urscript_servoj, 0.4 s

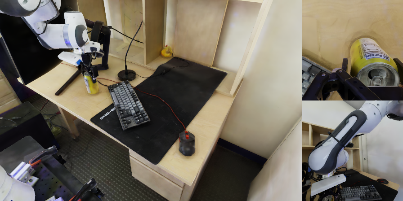R joints 6 34 22 -107 -19 136 38, 558 289 85, -3 -2 -100, 0 100 -2, 74. Camera 88 -469 629, 62 45 -64, 58 -81 0
servoj([0.1134, 0.5995, 0.3897, -1.8662, -0.3254, 2.3738, 0.6610])
rq_move(41)

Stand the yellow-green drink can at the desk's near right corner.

servoj([0.1046, 0.5686, 0.3983, -1.8771, -0.3179, 2.3845, 0.6563])
rq_move(69)
